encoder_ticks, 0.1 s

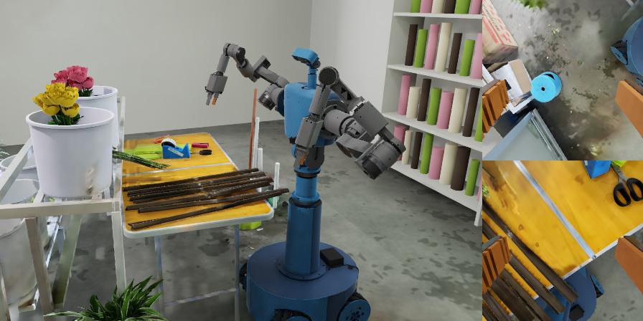R joints 45 16 -111 -76 -113 -99, 323 -486 346, 31 -6 -95, -65 -74 -17, 68. L joints -51 12 -111 -110 118 4, 307 488 343, 29 -1 -96, -64 -74 -19, 68. Camera 949 1675 838, -32 -88 -34, -94 35 0
2558,2231,790,1179,759,920,68,1468,2179,785,793,3389,2096,68

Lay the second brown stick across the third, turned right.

2502,2313,831,1122,791,930,68,1468,2179,785,793,3389,2096,68
